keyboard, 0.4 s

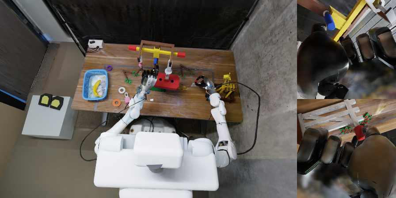R 401 1153 610, -59 70 40, -56 1 -83, 18, tips -25 -147 237, -25 -174 238, -7 -144 142, 13 -145 137, 32 -150 128. L 37 869 567, 17 0 99, 17 -99 -2, 42, tips -35 144 233, -37 197 234, -12 152 144, 5 158 133, 24 163 123. Camera 1254, 0 93 36, 100 0 0

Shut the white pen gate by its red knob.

R> d10 s41 x18 L> x1
